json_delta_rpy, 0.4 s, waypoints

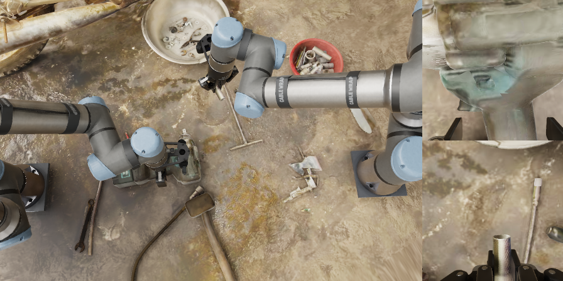R 299 -59 126, -1 7 -100, 39 -92 -7, 21. L 50 131 43, 0 0 -100, -100 -7 0, 87. Camera -199 -13 1150, 29 -2 -96, -4 -100 1

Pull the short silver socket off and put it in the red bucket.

{"right": {"position": {"x": 55.1, "y": -165.3, "z": 8.1}, "rotation": {"roll": -1.9, "pitch": -1.0, "yaw": 18.9}, "grip": 0.00}, "left": {"position": {"x": -2.2, "y": 14.4, "z": 89.9}, "rotation": {"roll": 0.2, "pitch": -0.1, "yaw": 0.0}}}
